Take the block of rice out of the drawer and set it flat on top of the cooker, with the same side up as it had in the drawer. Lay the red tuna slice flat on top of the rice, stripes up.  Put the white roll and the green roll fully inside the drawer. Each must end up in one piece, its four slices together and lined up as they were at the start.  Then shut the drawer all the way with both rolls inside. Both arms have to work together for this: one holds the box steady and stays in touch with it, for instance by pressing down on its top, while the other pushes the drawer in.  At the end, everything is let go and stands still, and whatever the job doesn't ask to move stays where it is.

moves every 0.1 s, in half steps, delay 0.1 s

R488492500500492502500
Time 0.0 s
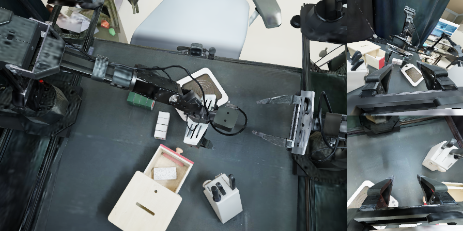C573 R536658281559575468458494409065 L552628291402509518514465593065

R478484499499484504500
R463464498499476506500
R455442497499470504500
R447436498501466506500
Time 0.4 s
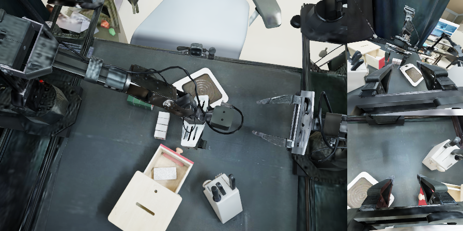C573 R531658282557578475472490405065 L552628291402509518514465593065

R443438499503464506500
R443446495503464508500
R445452494503464508500
R448458490503464508500
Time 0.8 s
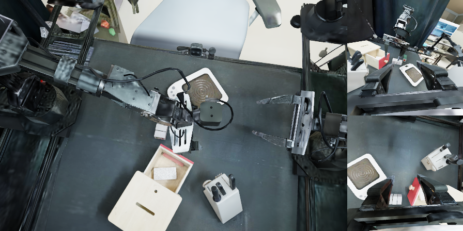C573 R521650281556582489498488401065 L552628291402509518514465593065

R450464487503464510500
R453470483503464510500
R456472478502464510500
R462470473501464506500
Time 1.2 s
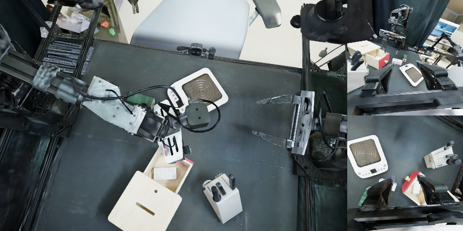C573 R511648279549587503524490403065 L552628291402509518514465593065

R463470471499462506500
R465474469499462506500
R467478467499462508500
R467486469502462510500
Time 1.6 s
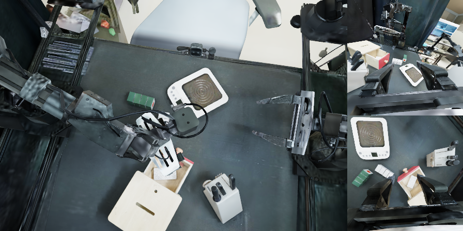C573 R503646274541590514548491413065 L552628291402509518514465593065

R465494467502462512500
R466496465500462512500
R469498466500462510500
R480498477499474506500
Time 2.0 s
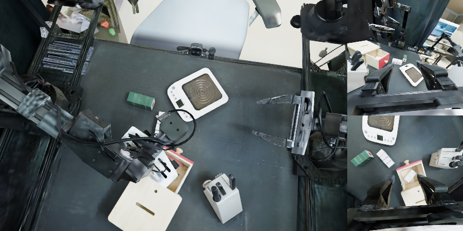C573 R496646269529593523569496428065 L552628291402509518514465593065

R487502480501480506491
R493504481501482504491
R493506479499482504495
R495504481499484504500
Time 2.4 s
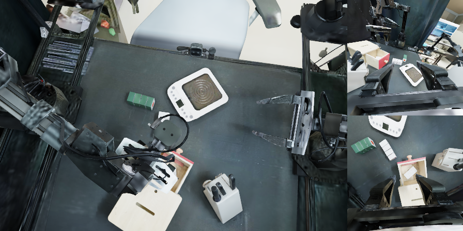C573 R493647266522594526579499438057 L552628291402509518514465593065

R498500486500490502500
R500500490500492500493
R500502488500490500493
R502506486500490502500
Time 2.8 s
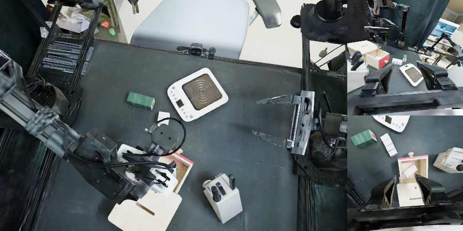C573 R492649264518595527583500444053 L552628291402509518514465593065

R500504488500490502500
R502500490500494500500
R503496495
R506494497
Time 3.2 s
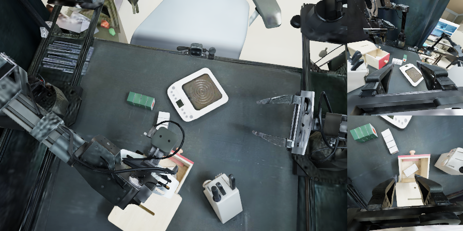C573 R491651263515595528586502448051 L552628291402509518514465593065

R506494497
R506492497
R506492497
R504494497
hold
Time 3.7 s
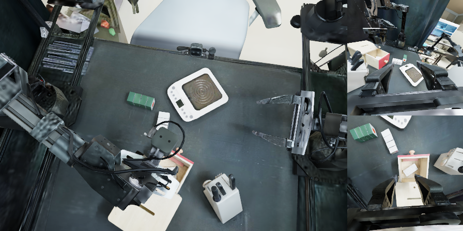C573 R491650262515595528586502449051 L552628291402509518514465593065

hold
hold
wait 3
R496512511492500503500
R491526524485498508500
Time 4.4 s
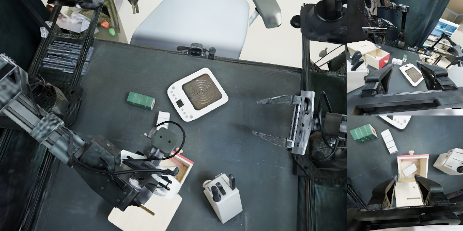C573 R492650262515595528586501449051 L552628291402509518514465593065

R482544541476498514500
R480550558470496515500
R485534545477496510500
R489542532485496506500
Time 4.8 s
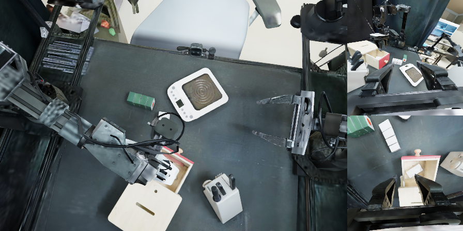C573 R489658268508598515586501449051 L552628291402509518514465593065

R489558522488500504500
R493574517492500503500
R497582519
R496584517
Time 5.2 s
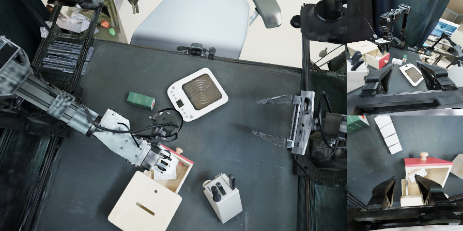C573 R489668270506599509586499450051 L552628291402509518514465593065

R496580515
R493550509493500507500
R488528504487500510500
R487510496480500515500
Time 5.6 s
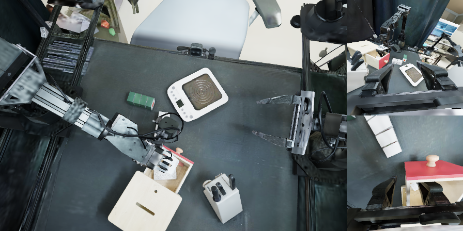C573 R489678270505600507586499449051 L552628291402509518514465593065

R485508492474498518500
R484504486469498521500
R487500482467496521500
R491498481467496521500
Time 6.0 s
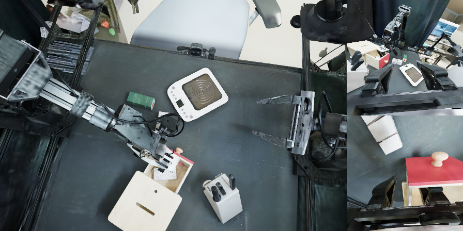C573 R486679268494599491585500448051 L552628291402509518514465593065

R491500479467498519500
R493500481472498516500
R496498484476496514500
R497496490485496508500
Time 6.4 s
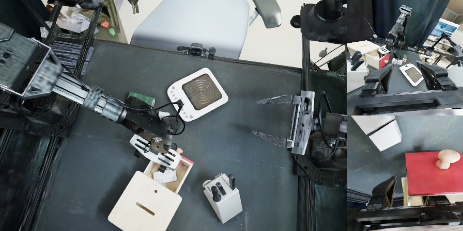C573 R485679264484595475585501448050 L552628291402509518514465593065

R502494498492498503500
R502494500
R502494502
R501472508
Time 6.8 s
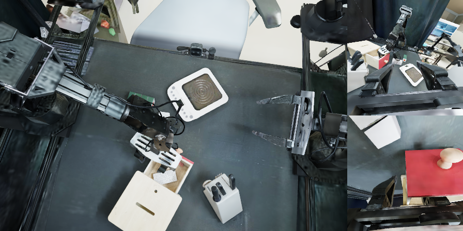C573 R484679263481594471586501448050 L552628291402509518514465593065

R498448512
R503408518
R509380521
R517372516501496494500
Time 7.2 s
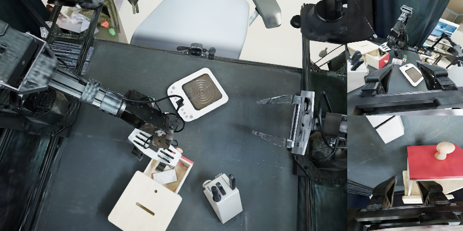C573 R484670265480594471585503448050 L552628291402509518514465593065

R522376511507496491500
R533416493518498483500
R539456476529500479500
R540484459535502476500
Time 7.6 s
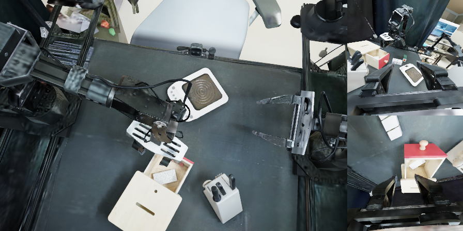C573 R489654267486597479587502451050 L552628291402509518514465593065

R540498457537504476500
R543502461537502476500
R541500465535502478500
R529500477526502484500
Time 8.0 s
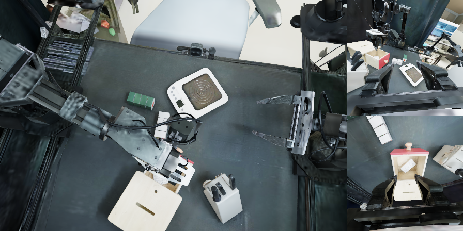C573 R496653260500600501587501450050 L552628291402509518514465593065

R524498482520502487500
R524498486519500489500
R522500487517500489500
R516500485515500492500
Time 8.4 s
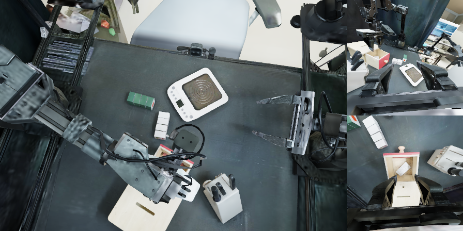C573 R501653256508599515586501450050 L552628291402509518514465593065

R512496488511500492500
R511496490509500493500
R513496492509500493500
R513498490511500492500
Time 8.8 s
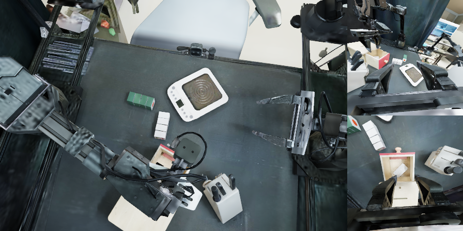C573 R503653254512597522587500450050 L552628291402509518514465593065

R511498490509500495500
R507496493506500497500
R504496497
R502494502
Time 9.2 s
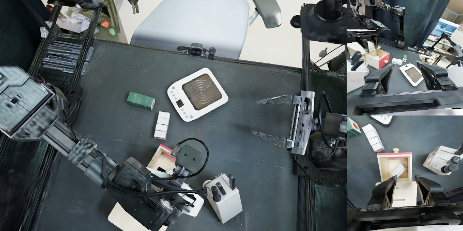C573 R505653253515595527587501450050 L552628291402509518514465593065

R500496500
R500494500
R500494500
R500496500
hold
R500496500
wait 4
R500496500494506499500
R502500498486510498500
R502500500476516500500
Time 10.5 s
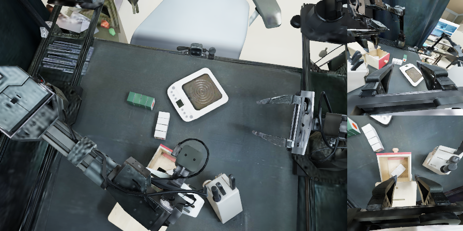C573 R505653252516596525586499449050 L552628291402509518514465593065

R503504504470518501500
R505504507466520501506
R505506507466520501506
R503506504464522501506
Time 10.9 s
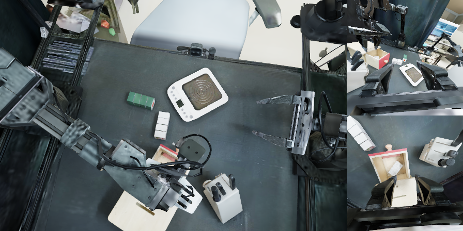C573 R505653251518598505578489439054 L552628291402509518514465593065

R502506502464522501500
R502506502462520500505
R502508500462520500500
R504510499462520502505
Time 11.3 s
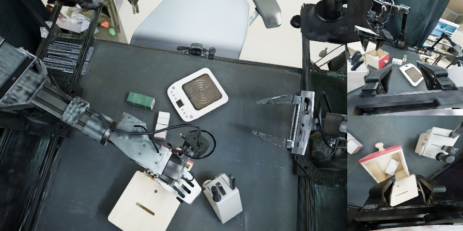C573 R505654250516597481568475432060 L552628291402509518514465593065

R506512497462520502500
R505522491468516501500
R506534485472510502500
R508560474484506502500
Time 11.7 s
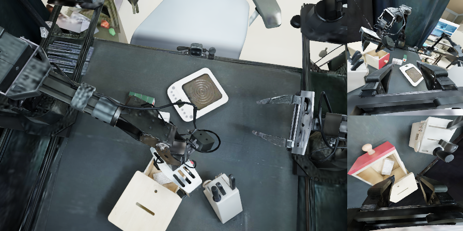C573 R506655248513590459559460430064 L552628291402509518514465593065

R510584470493500505500
R507586469
R503582467
R499572468
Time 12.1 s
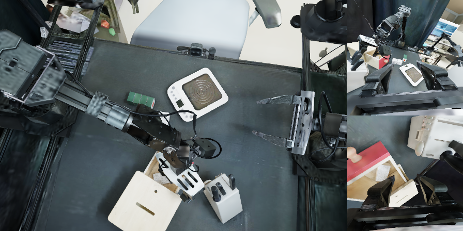C573 R508665243512588455559457432064 L552628291402509518514465593065

R500564474
R504546487506500501500
R506528501512498500500
R507520509524494498500
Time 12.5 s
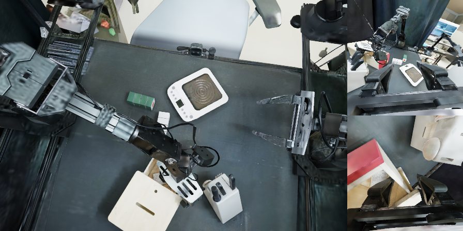C573 R508672240512589457559459431064 L552628291402509518514465593065

R506520515530492497500
R507520519536492497500
R507522521538494496500
R508520523540494494500
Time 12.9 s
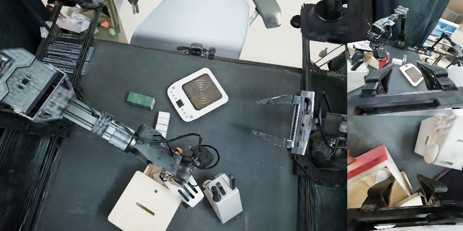C573 R509674243516595474563470428064 L552628291402509518514465593065

R508522527542494494500
R505524532540496498500
R501522534538498500500
R501520530533498501500
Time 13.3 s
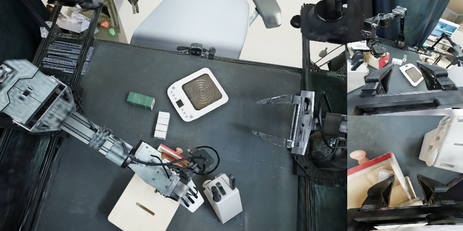C573 R510675248519598498565486425064 L552628291402509518514465593065

R502518526527498502500
R500516514516498502500
R499510506509500503500
R500508502
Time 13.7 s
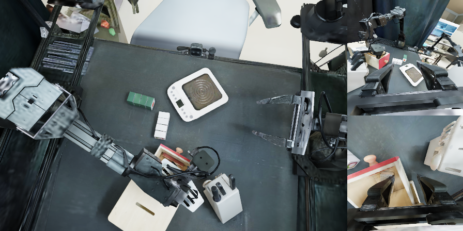C573 R511676252520597512566496425064 L552628291402509518514465593065

R498508500
R495488497
R493466491
R486430488
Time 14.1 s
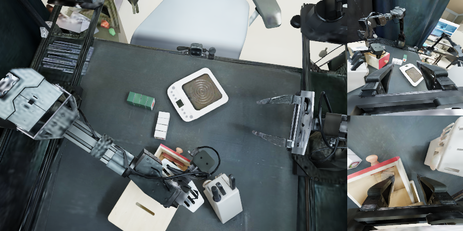C573 R510675252518597513567498425064 L552628291402509518514465593065

R483398482
R477378483497500496500
R472374486497498496500
R457418511501486496495
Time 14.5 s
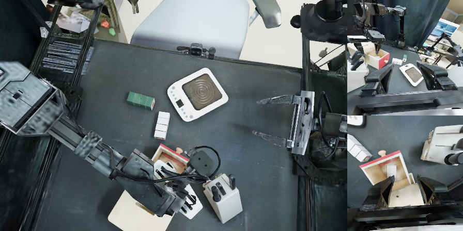C573 R507659250518597514567498426064 L552628291402509518514465593065

R448462528506474497495
R454492531508478499500
R458508533508480501493
R462510532506482499494
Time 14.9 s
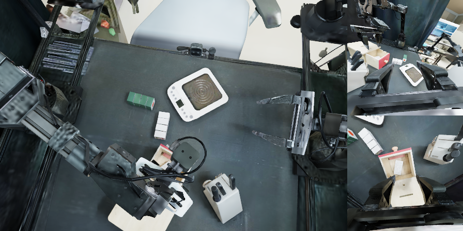C573 R499651253518597518576498435058 L552628291402509518514465593065

R464510530506484499500
R469508525506486499500
R476508516504490501500
R480508515504492501500
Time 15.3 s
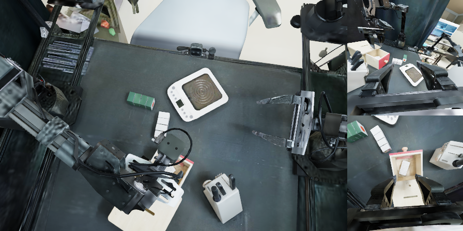C573 R494651258518596523582498443054 L552628291402509518514465593065

R482508515504494501500
R482508515504494501500
R480508513502494502500
R480510513504492501500
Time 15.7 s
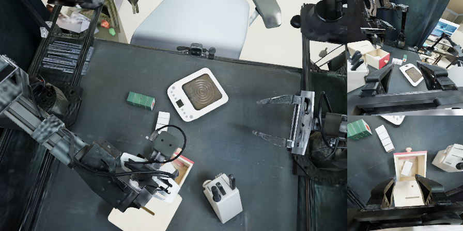C573 R492652260517595525585499447054 L552628291402509518514465593065

R484508513504494501500
R489508508
R493510505
R495508505
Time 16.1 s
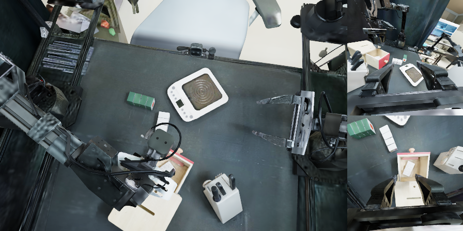C573 R490652261517595526586499450054 L552628291402509518514465593065

R495508505
R496506503
R496506503
R496504501
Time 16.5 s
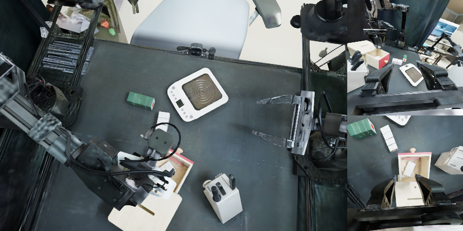C573 R490652262516595527586500450054 L552628291402509518514465593065

hold
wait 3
R497506509493500505500
R494512515485500508500
R492518529474500514500
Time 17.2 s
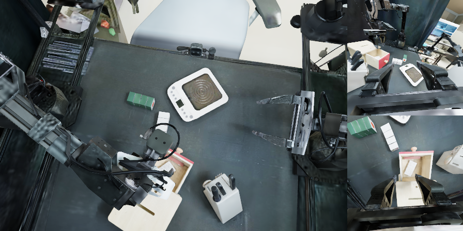C573 R488653261514596525586501449054 L552628291402509518514465593065

R492520542468498517500
R491524546463498520500
R487528547461498522500
R487546534466496517500
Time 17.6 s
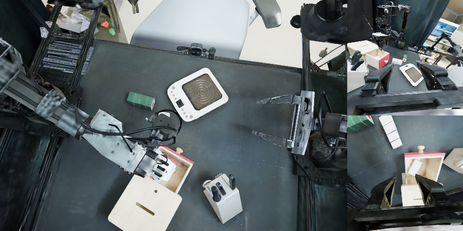C573 R486658268503600507585501448054 L552628291402509518514465593065

R489560524474496514500
R493574509485498508500
R496584501494498503500
R498564498
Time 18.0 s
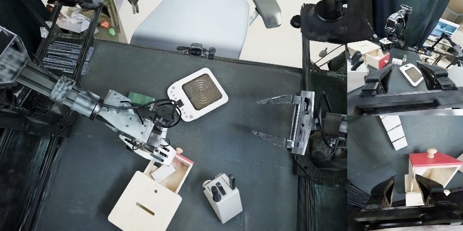C573 R484667271496600493586500449054 L552628291402509518514465593065

R496560499
R495564497
R490550485497500505500
R482530474495500507500
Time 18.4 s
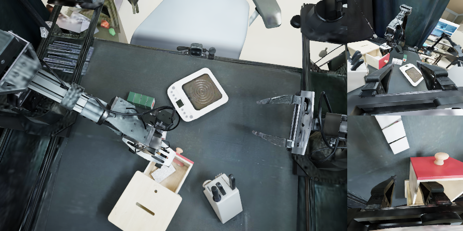C573 R484676271497600493586499450054 L552628291402509518514465593065

R479514469493502507500
R479510467493502507500
R485510470487502510500
R492510473484502513500
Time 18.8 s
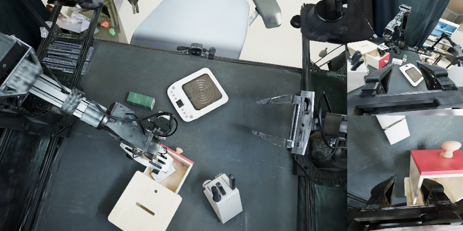C573 R482677265494599488586499449054 L552628291402509518514465593065

R502510471476500518500
R512506472470498519500
R517506477470496519500
R517504481474496514500
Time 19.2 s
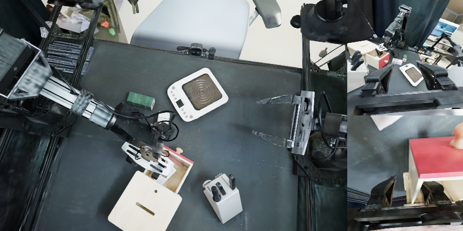C573 R480678260484596476585500447054 L552628291402509518514465593065

R512502488485496508500
R511500494492496503500
R510498498
R510498502
